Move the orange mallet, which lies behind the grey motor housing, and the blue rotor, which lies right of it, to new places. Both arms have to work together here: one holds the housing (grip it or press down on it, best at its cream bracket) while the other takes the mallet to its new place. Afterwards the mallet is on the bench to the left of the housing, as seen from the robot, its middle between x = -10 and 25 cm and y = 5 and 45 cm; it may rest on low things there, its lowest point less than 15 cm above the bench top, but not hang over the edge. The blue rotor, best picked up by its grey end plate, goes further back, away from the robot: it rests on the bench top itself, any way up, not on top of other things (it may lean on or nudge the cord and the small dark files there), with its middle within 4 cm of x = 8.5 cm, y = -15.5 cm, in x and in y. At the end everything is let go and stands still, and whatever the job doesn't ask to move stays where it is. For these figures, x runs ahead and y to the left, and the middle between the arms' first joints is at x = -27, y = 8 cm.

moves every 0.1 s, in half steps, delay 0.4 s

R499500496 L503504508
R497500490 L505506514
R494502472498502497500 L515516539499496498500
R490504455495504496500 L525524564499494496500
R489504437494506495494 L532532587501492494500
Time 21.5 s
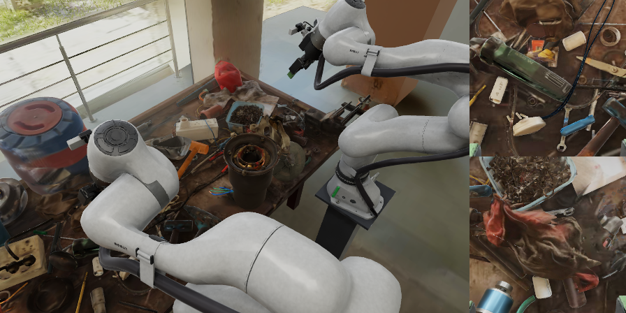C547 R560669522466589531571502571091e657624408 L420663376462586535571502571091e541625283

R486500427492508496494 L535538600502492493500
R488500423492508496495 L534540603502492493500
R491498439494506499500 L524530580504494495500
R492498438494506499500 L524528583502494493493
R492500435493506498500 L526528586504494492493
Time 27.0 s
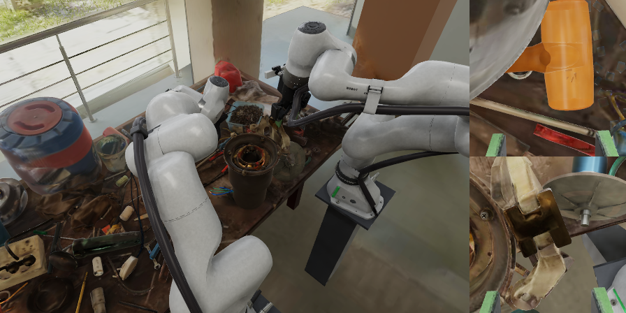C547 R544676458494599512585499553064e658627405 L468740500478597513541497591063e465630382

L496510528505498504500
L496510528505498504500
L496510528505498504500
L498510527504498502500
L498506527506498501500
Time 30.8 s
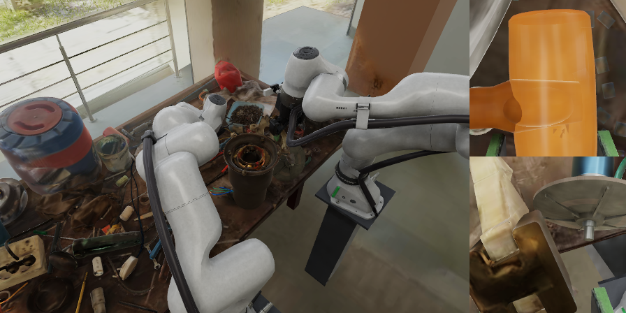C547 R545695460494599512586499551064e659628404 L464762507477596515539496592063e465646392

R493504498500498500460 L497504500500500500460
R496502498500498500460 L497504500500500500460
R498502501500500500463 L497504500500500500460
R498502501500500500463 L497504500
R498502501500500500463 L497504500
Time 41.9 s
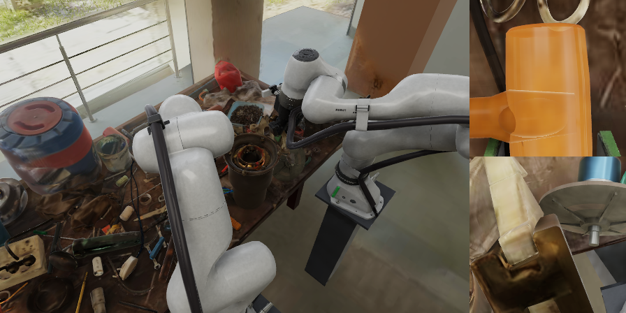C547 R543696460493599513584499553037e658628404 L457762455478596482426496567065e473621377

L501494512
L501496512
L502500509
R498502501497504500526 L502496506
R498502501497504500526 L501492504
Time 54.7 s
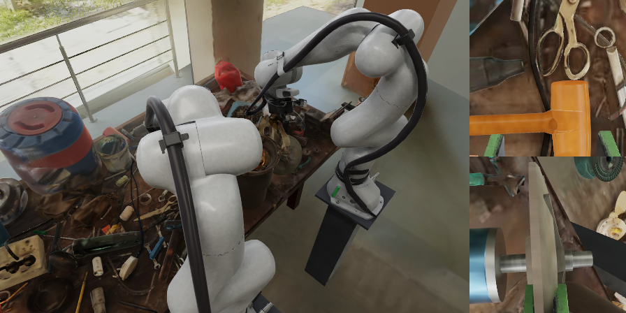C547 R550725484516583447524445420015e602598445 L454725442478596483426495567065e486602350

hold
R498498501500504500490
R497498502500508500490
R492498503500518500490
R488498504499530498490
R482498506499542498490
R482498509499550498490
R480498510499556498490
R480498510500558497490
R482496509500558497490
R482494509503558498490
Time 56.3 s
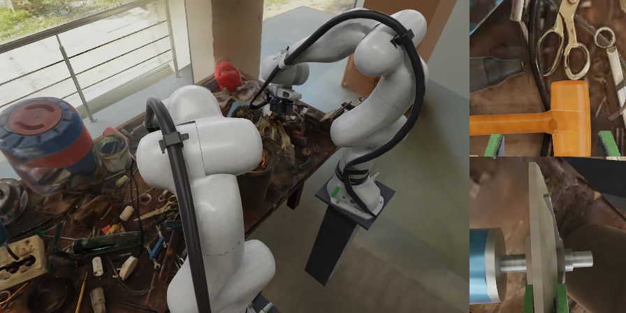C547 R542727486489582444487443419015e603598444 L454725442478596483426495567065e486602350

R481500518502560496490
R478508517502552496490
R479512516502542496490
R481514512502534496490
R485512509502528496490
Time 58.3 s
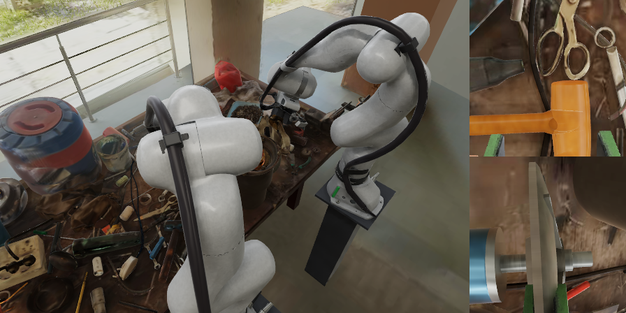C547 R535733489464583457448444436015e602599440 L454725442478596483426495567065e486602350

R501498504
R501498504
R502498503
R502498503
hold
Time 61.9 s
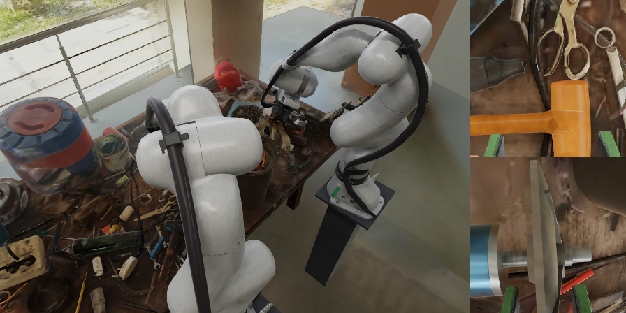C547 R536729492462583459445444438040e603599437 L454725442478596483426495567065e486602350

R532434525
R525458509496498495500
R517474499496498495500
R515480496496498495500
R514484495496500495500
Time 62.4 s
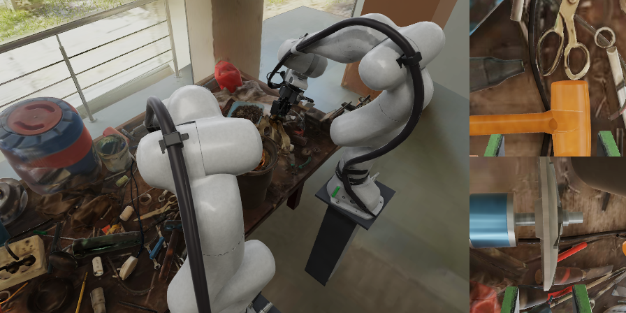C547 R541714502461583460446444437040e605600431 L454725442478596483426495567065e486602350

R514484495496500495500
R514484495496500495500
R512484499
R508488501
R506492501
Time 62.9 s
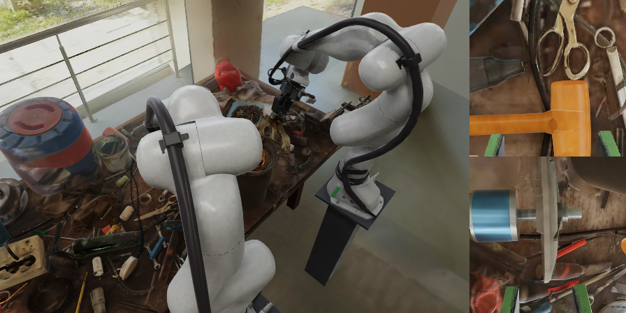C547 R542713502462583460446444437040e605600430 L454725442478596483426495567065e486602350

hold
hold
hold
hold
hold
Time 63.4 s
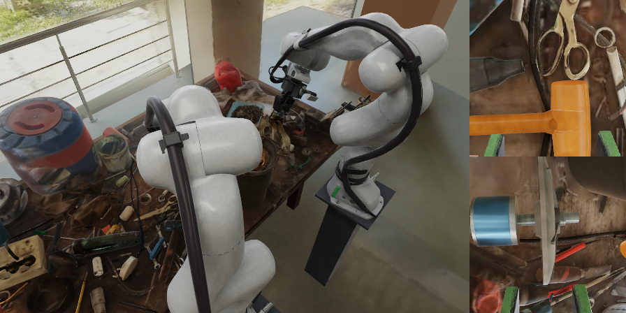C547 R544710502463583459445445438040e605601429 L454725442478596483426495567065e486602350

hold
hold
hold
hold
hold
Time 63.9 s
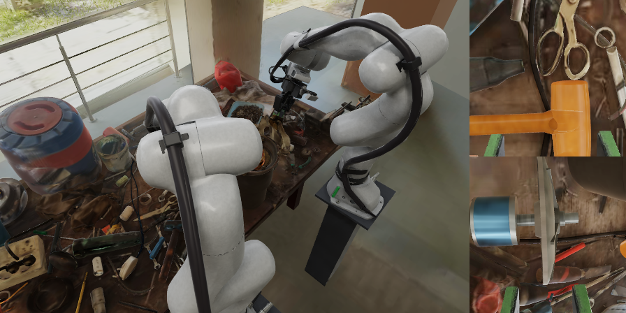C547 R544710502463583459445445438040e605601429 L454725442478596483426495567065e486602350

hold
hold
hold
hold
hold
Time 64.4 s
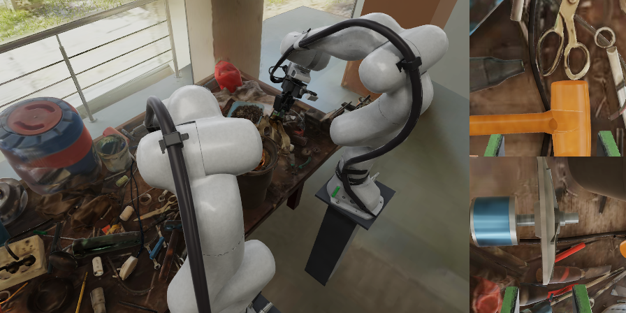C547 R544710502463583459445445438040e605601429 L454725442478596483426495567065e486602350

hold
hold
hold
hold
hold
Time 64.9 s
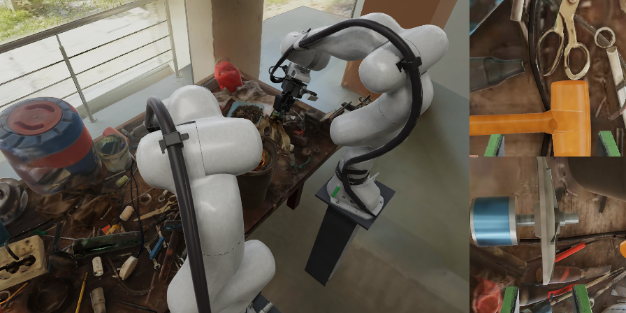C547 R544710502463583459445445438040e605601429 L454725442478596483426495567065e486602350

done
